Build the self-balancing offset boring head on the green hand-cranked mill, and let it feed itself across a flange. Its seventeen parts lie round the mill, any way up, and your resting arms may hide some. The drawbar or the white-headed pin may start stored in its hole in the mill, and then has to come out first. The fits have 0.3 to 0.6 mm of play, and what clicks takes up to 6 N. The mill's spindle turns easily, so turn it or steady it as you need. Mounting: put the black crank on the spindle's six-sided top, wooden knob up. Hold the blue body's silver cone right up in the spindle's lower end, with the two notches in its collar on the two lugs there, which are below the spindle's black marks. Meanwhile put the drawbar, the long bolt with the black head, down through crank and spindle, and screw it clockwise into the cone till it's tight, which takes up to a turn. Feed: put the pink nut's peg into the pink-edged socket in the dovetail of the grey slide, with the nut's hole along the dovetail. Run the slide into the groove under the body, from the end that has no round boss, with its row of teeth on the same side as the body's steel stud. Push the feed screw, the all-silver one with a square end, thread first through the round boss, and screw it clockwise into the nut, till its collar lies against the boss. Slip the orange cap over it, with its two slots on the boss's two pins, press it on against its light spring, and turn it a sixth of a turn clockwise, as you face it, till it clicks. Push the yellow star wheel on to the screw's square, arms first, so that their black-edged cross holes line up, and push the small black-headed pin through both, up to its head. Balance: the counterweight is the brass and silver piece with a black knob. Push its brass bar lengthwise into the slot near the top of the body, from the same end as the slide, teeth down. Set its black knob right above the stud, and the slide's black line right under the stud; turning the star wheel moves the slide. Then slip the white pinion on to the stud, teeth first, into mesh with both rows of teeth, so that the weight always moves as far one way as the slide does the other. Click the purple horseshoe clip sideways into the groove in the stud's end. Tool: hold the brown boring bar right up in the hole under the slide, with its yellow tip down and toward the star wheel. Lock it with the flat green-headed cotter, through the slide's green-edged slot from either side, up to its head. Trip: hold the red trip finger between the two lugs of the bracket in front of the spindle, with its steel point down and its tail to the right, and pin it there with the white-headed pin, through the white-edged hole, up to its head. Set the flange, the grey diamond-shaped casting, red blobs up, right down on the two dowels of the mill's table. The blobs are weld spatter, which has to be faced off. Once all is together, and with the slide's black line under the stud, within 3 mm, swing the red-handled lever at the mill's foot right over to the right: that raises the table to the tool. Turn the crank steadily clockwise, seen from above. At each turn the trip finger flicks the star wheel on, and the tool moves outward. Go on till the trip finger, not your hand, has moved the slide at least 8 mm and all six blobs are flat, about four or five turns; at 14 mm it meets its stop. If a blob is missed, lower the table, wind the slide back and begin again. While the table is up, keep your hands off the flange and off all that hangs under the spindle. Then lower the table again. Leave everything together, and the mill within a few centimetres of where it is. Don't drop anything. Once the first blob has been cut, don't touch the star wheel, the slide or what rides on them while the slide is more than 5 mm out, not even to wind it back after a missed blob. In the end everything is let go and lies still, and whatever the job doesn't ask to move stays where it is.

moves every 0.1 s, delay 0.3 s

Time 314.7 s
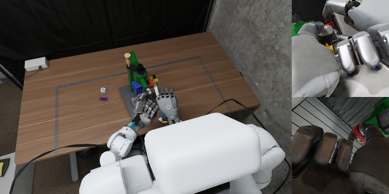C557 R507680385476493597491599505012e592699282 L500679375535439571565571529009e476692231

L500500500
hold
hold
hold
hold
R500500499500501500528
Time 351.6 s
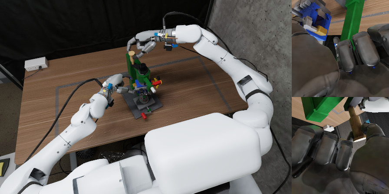C557 R480653407449576461560500420018e607653359 L479695394559579519469500595072e401661269

L511498502
L511498501
L511498501
L512498502
L508498501
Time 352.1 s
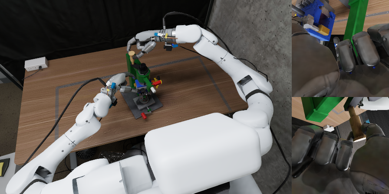C557 R480653407449576461560500420018e607653359 L483696395559579519468500595072e403664271

L505498500
L502499499
L502499499
L501499499
L501499499
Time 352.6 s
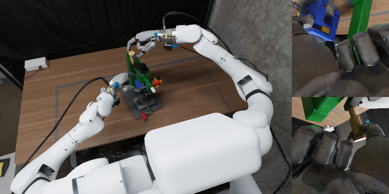C557 R480653407449576461560500420018e607653359 L486696396559579519469500595072e404666273

L501499499
L501499499
L503499500
L504499500
L504499500
L502499500
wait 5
L491499497
L481499494
L468502495500500503500
L462506497499499505500
